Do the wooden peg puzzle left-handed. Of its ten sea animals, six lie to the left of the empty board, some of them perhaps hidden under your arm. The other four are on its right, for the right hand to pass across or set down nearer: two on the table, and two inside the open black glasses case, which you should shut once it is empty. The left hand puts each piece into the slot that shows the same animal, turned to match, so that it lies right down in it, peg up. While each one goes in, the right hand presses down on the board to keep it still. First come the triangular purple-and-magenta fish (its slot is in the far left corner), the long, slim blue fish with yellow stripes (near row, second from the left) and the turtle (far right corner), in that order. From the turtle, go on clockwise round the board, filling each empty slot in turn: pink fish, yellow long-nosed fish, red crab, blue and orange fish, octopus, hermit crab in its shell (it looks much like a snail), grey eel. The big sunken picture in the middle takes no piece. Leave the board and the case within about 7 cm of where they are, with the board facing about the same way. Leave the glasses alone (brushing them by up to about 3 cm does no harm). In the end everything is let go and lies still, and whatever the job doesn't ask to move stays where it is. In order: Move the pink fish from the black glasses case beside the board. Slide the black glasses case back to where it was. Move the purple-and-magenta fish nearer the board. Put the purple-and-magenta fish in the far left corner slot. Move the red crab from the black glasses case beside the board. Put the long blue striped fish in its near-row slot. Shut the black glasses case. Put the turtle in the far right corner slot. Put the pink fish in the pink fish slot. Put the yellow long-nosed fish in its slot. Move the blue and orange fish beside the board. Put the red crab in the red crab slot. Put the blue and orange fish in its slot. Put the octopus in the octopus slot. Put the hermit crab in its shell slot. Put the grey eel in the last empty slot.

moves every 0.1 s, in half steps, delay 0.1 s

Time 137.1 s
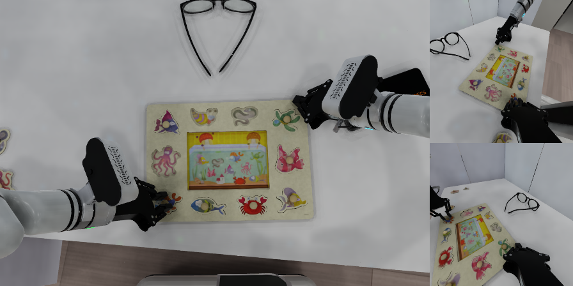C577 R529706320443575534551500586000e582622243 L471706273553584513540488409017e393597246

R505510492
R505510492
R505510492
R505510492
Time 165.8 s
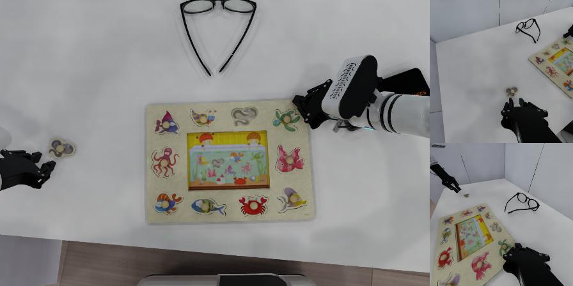C577 R529706320443575534551500586000e582622243 L416701291523591535584499446025e382584231

R505510492
R505510492
R505510492
R505510492
R505510492
R505510492
R505510492 L510510517492522507500
R505510492 L520520534484544512500
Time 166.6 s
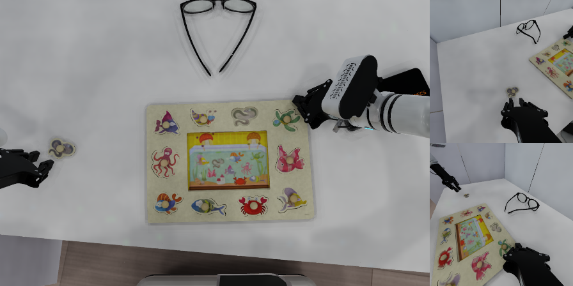C577 R529706320443575534551500586000e582622243 L415702291522592531580501440025e383585235

R505510492 L531520544486538508500
R505510492 L532526530489528504500
R505510492 L522528513492516502500
R505510492 L520520509
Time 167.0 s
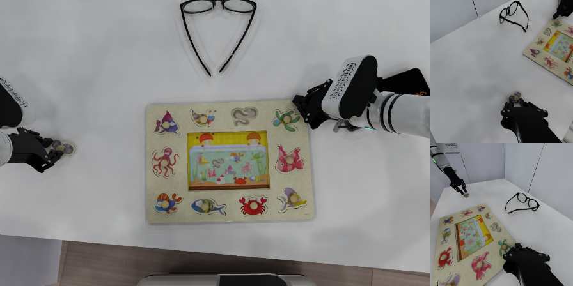C577 R529706320443575534551500586000e582622243 L419706299523595519565500424025e389589245

R505510492 L510512501500500500476
R505510492 L504504500500500500476
R505510492 L503502501500500500488
R505510492 L503500501500500500489
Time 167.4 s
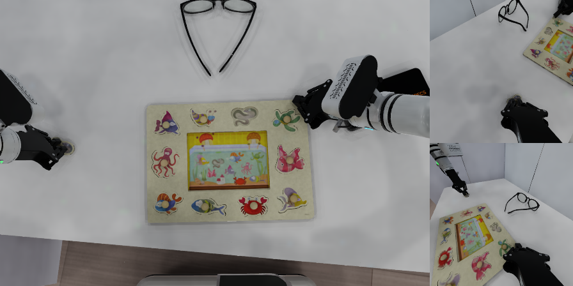C577 R529706320443575534551500586000e582622243 L421708299523595519565500424012e391591246

R505510492 L502500499500500500489
R505510492 L502502499500500500489
R505510492
R505510492
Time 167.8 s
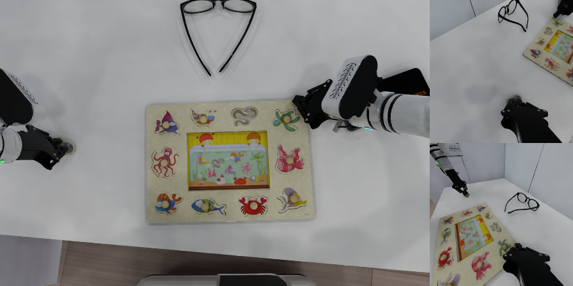C577 R529706320443575534551500586000e582622243 L421708299523595519565500424012e391589247

R505510492
R505510492
R505510492
R505510492
R505510492
R505510492
R505510492 L507474500
R505510492 L517448501500496500490
R505510492 L560454518502492499490
R505510492 L598478523503488501490
R505510492 L632490526504488500490
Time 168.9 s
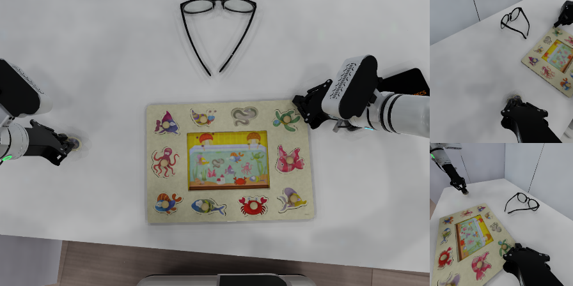C577 R529706320443575534551500586000e582622243 L432701301521596520573498432012e393586252

R505510492 L642494527504488500490e558540547
R505510492 L643496524503486501490e566562537
R505510492 L641500518500482500490
R505510492 L644498519500482500490
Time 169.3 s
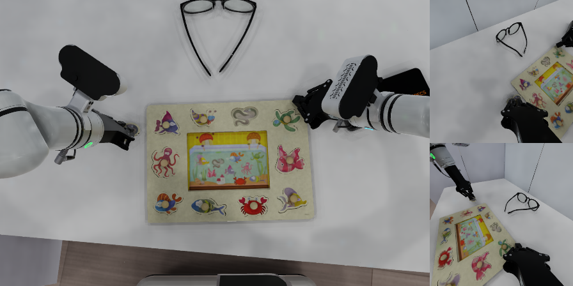C577 R529706320443575534551500586000e582622243 L460701306517595525583499444012e408593262

R505510492 L643498522502482499490
R505510492 L644498519502482499490e622548525
R505510492 L643498517500482500490e634542513
R505510492 L632504510499484498490
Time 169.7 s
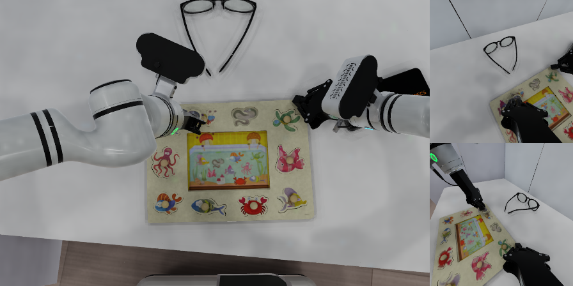C577 R529706320443575534551500586000e582622243 L487700312513595528591500458012e431601268

R505510492 L619506508499488498490
R505510492 L582516505500492500490
R505510492 L558522500
R505510492 L527516498
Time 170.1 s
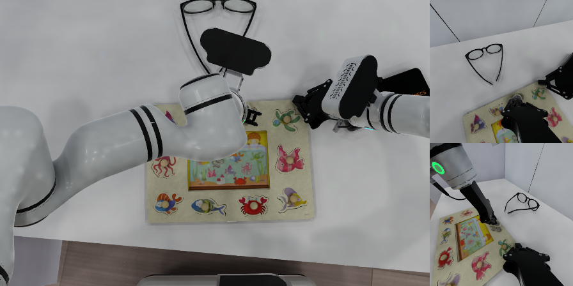C577 R529706320443575534551500586000e582622243 L505704314511595529593500464012e450604268

R505510492 L512502497
R505510492
R505510492
R505510492
R505510492
R505510492
R505510492
R505510492
R505510492 L502504499509498495490
R505510492 L504506500517498490490
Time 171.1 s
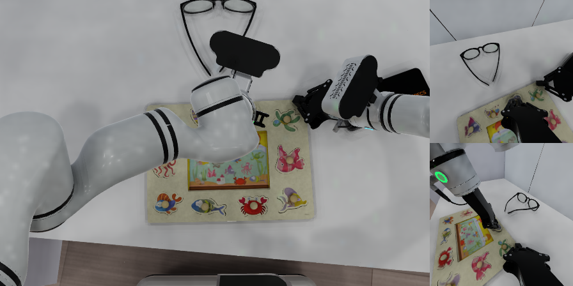C577 R529706320443575534551500586000e582622243 L507704314513594531593499464012e453605267

R505510492 L499508498514500492490
R505510492 L496506500510500497490
R505510492 L497506502
R505510492 L499506498
